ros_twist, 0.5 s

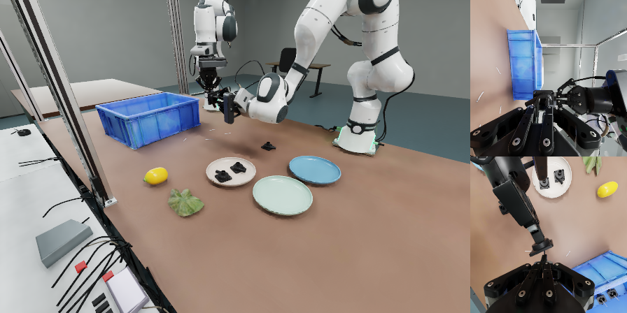R 420 -73 255, 1 -1 -100, 92 -39 1, 2. L 430 -16 245, 1 -100 0, 0 0 100, 18. Camera 1082 696 479, -64 -59 -49, -67 74 0

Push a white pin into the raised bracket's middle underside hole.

right_twist: {linear: {x: 0.005, y: 0.001, z: 0.001}, angular: {x: -0.01, y: 0.00, z: 0.46}}
right_gripper: {position: 0.000}
left_twist: {linear: {x: 0.000, y: -0.001, z: 0.000}, angular: {x: 0.00, y: 0.00, z: 0.00}}
left_gripper: {position: 0.000}
